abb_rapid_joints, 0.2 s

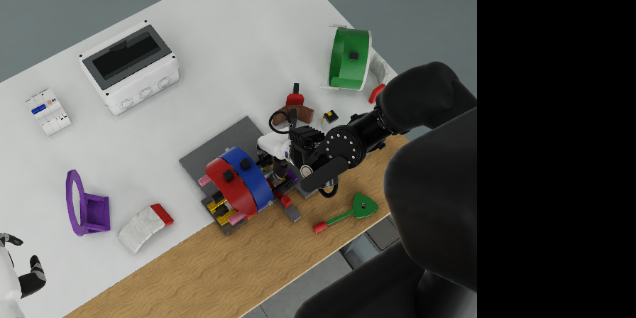R joints 86 2 -43 74 -9 -32 -34, 411 -67 57, -13 65 -75, 99 7 -11, 22, tips -110 116 151, -124 163 166, -106 114 121, -122 112 104, -143 110 95. L joints -19 80 -31 -99 67 33 -4, 416 408 291, 46 -64 -61, 88 24 42, 26, tips 48 113 187, 51 175 197, 52 125 145, 71 130 131, 93 133 126. Camera 27 244 1173, 36 -22 -91, -52 -85 0
T_ROB_R: MoveAbsJ [85.6,1.7,-43.3,73.5,-9.2,-32.3,-33.5], vmax, fine, tool0;
T_ROB_R: g_MoveTo 21.5;
T_ROB_R: Set_thumb [-110.3,116.1,150.8];
T_ROB_R: Set_index [-123.7,163.2,165.5];
T_ROB_R: Set_middle [-106.3,114.0,121.1];
T_ROB_R: Set_ring [-122.0,112.1,104.1];
T_ROB_R: Set_little [-143.3,110.0,95.2];
T_ROB_L: MoveAbsJ [-19.4,79.9,-30.7,-98.6,66.8,33.1,-3.5], vmax, fine, tool0;
T_ROB_L: g_MoveTo 25.9;
T_ROB_L: Set_thumb [48.2,113.2,186.5];
T_ROB_L: Set_index [51.3,175.0,197.2];
T_ROB_L: Set_middle [52.4,124.8,144.7];
T_ROB_L: Set_ring [70.6,129.6,131.2];
T_ROB_L: Set_little [92.7,133.1,125.7];

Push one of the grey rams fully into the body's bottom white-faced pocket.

T_ROB_R: MoveAbsJ [85.5,1.8,-42.9,73.6,-9.2,-32.2,-33.1], vmax, fine, tool0;
T_ROB_R: g_MoveTo 0.0;
T_ROB_R: Set_thumb [-110.4,115.9,150.8];
T_ROB_R: Set_index [-123.7,163.1,165.5];
T_ROB_L: g_MoveTo 29.9;
T_ROB_L: Set_thumb [48.2,113.4,186.5];
T_ROB_L: Set_index [51.3,174.7,197.2];
